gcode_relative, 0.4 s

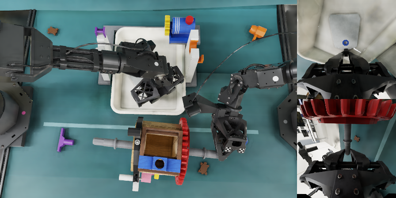R -103 -174 105, -73 9 -68, 68 -1 -73, 17. L 80 -9 18, 2 0 -100, 52 -85 1, 13. Camera -176 0 785, 30 2 -95, 3 -100 -1

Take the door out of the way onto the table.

T1 G91 G1 X0.0 Y0.0 Z0.0 A0.0 B0.0 C0.0 S6.6
T2 G91 G1 X0.4 Y-2.1 Z51.6 A0.2 B0.0 C0.0 S1.5
